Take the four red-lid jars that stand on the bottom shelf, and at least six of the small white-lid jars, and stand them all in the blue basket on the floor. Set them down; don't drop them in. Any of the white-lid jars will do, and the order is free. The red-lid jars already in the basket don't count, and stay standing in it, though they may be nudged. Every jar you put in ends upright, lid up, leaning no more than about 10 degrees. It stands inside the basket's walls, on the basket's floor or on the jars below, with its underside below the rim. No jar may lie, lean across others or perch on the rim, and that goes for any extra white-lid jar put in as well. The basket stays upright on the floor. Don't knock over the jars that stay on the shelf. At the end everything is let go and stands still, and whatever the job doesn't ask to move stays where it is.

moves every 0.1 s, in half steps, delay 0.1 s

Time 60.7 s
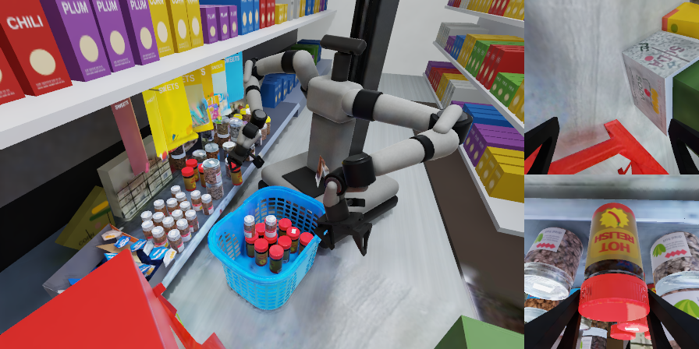C535 R468663500466591523462510408050e492574567 L555642364530588463565453440090e615571403

R504492491
R498488489499498502490
R500492493
R501494496
R499494494e499486490
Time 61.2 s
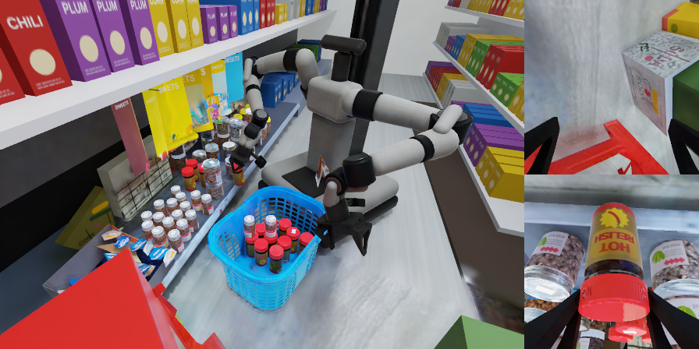C535 R471663499467591524464511407050e491572565 L555642364530588463565453440090e615571403

R498494496e499484490
R495492497
R494494498
R494494501
R494496501
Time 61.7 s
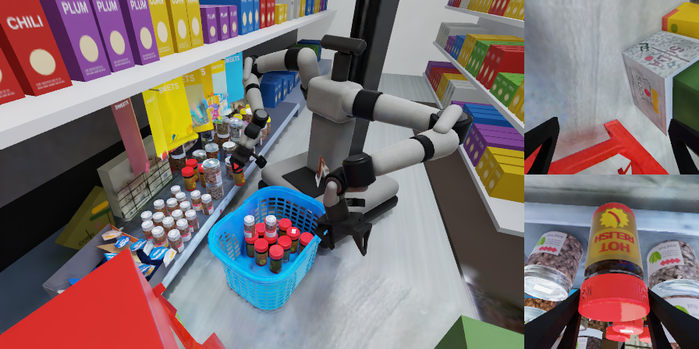C535 R471663498467591523465511407050e491571563 L555642364530588463565453440090e615571403

R494496501
R496496502
R496496502
R494496501
R494496501
R496496502
R496496502
R491490482498496503490e497500493
R481478435496482507490e484510473
R471458367492464512490e470522444
R468430310489452517490e462532417
R480412288488448521490e464536399
R498400294488450521490e472534395
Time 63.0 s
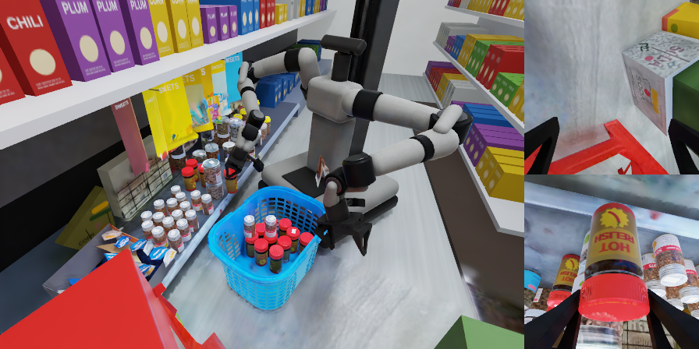C535 R465654471456589509489504401050e486575552 L555642364530588463565453440090e615571403

R508398318489458519490e482530401
R509410360491470518490e489522418
R508440416494482513490e497514447
R505474467498494506490e500506478
R498492496
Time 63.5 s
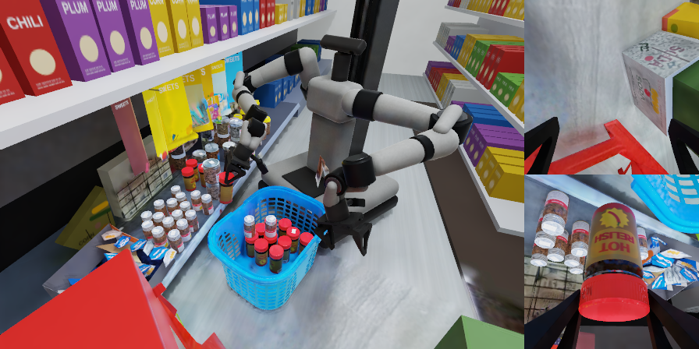C535 R468634435447584487518496402050e482581533 L555642364530588463565453440090e615571403

R489496505
R489494502
R490492501
R492492502
R492492502
R491492503
R492492502
R492492502
R492492502
R492492502
R492492502
R492492502
R494494501
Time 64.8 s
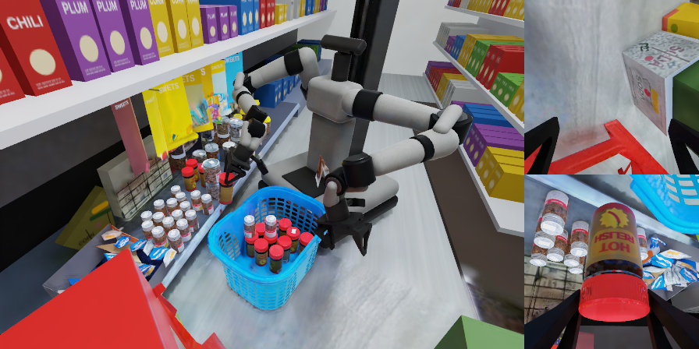C535 R467635435446583488518497402050e482582532 L555642364530588463565453440090e615571403

R496494499
R497494501
R497494501
R497496501
R496496499
R496494499
R498494499
R498494499
R497496501
R497496501
R500498486500496500490e501504488
R513504448502488497490e502518458
R532510401504478491490e507536418
R566512368504468483490e518546390
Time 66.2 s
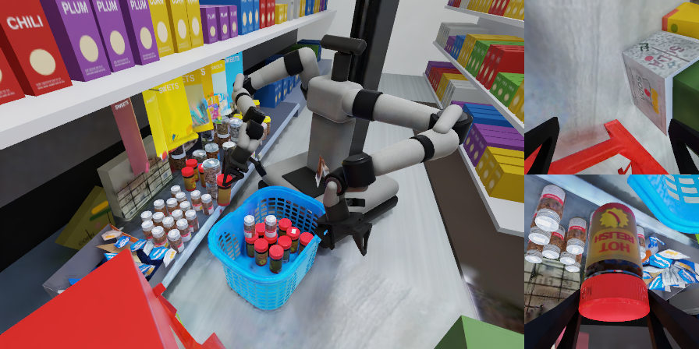C535 R466635430446584488521499402050e482584528 L555642364530588463565453440090e615571403

R586510367503466478490e528544386
R589508388503470478490e531534403
R568504427501480484490e524520435
R537500467501490491490e513508470
R514498490
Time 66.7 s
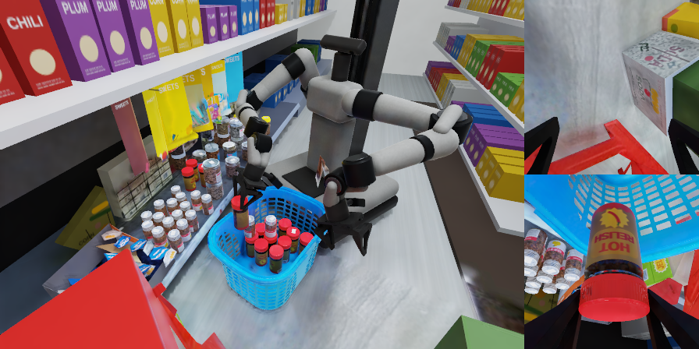C535 R482637406461590480542498409050e487592507 L555642364530588463565453440090e615571403

hold
hold
hold
hold
hold
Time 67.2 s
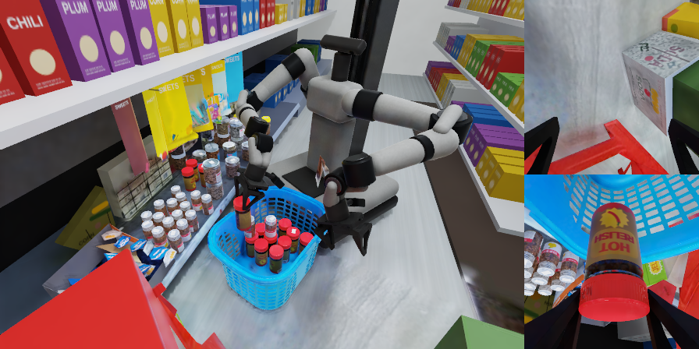C535 R483637405462591480542498409050e488592506 L555642364530588463565453440090e615571403

hold
R497510498498504499490e501506498
R488536489497510498490e508520491
R473574482498520496490e518540481
R469610475496526495490e528556468
R479634474496528495490e540566462
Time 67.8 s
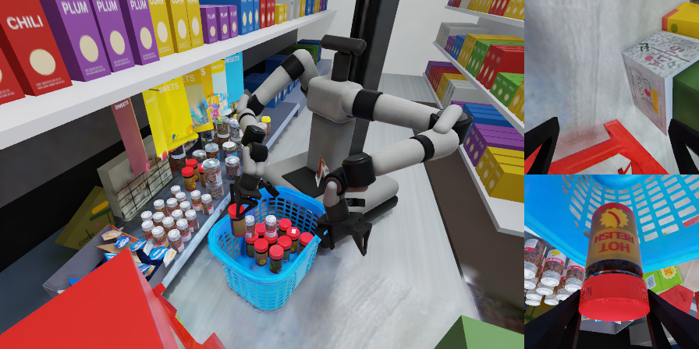C535 R477647404462591484533497406050e490597503 L555642364530588463565453440090e615571403

R489648481498526499490e548568460
R504654491500524500490e555566460
R517648499501520503490e557558461
R529632503502514504490e558550464
R536606504501510506490e553540468
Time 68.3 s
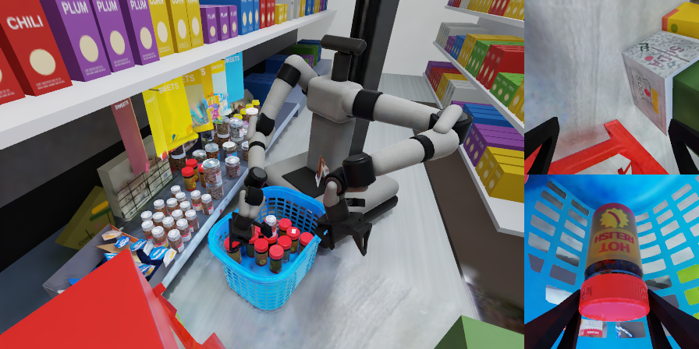C535 R473685404459591495510499401050e501612495 L555642364530588463565453440090e615571403

R536576500499506504490e543526476
R523538494498500506490e526514483
R513508487e513504492
R509500482496496507490e512502489
R512502486
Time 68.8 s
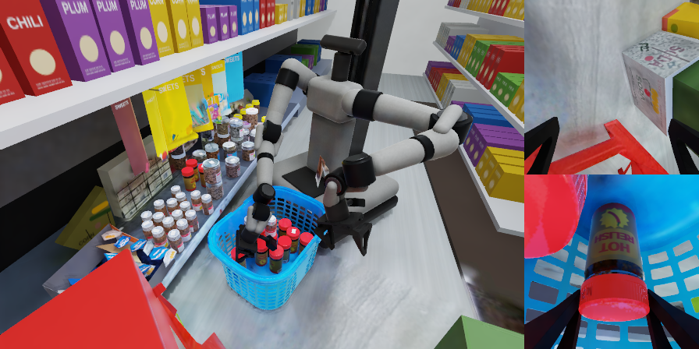C535 R477698407457590499506502400050e507617491 L555642364530588463565453440090e615571403

R509498489
R506498492
R506498492
R506498492
R504498493
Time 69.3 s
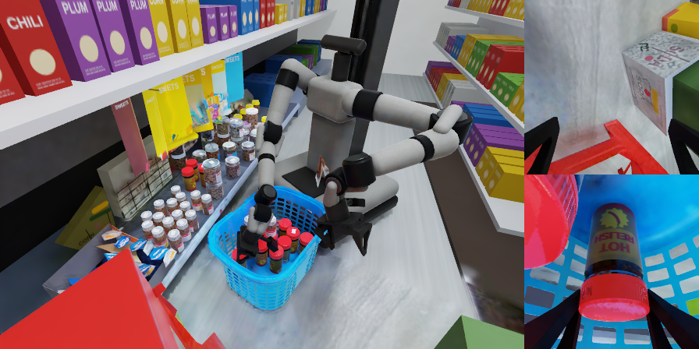C535 R478699406457590498506501400050e508617491 L555642364530588463565453440090e615571403

R501498496
hold
hold
hold
R498498499499500502515
R498498499500502500515
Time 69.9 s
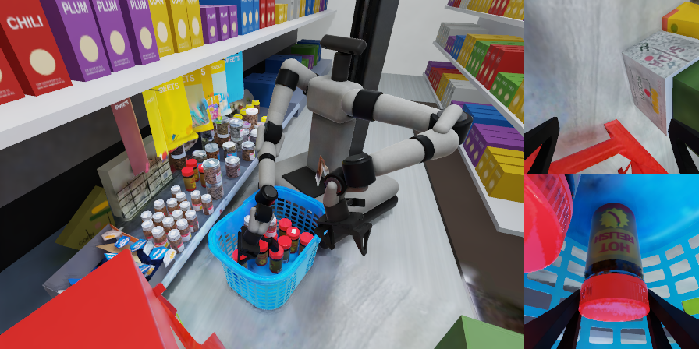C535 R478699405457590497507501400050e509617491 L555642364530588463565453440090e615571403

R500498500500500500514
hold
R497502505
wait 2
R500498500501500498500
R502498501502498497500
R501492503506496494500
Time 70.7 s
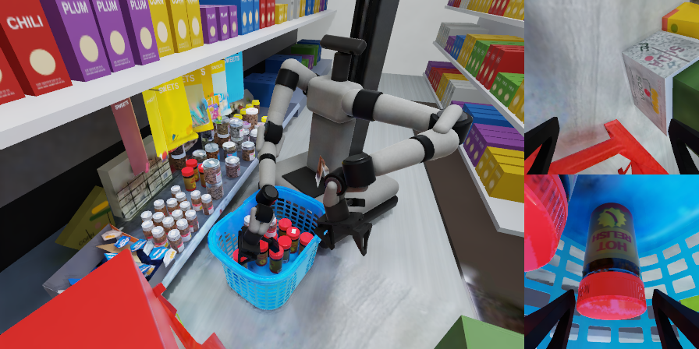C535 R478698405456590497507500400063e509617490 L555642364530588463565453440090e615571403

R499488504508492491500
R496476502511492488500
R494468501512490489500
R493458503513486487500
R495452504514482486500
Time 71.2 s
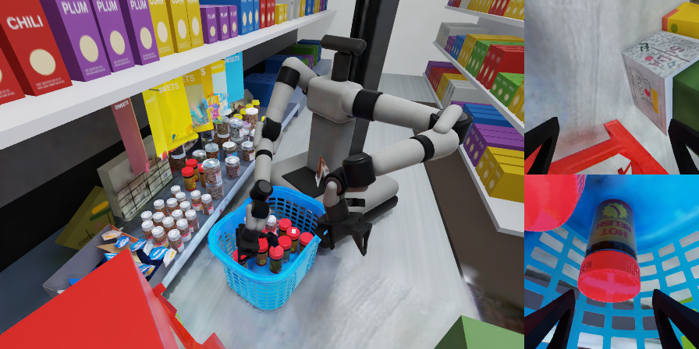C535 R479693404463593500516506401063e506613489 L555642364530588463565453440090e615571403

R491434503514478486500
R488424504513474487500
R483412503511470491500
R482408505511468491500
R479402503508466496500e481430492
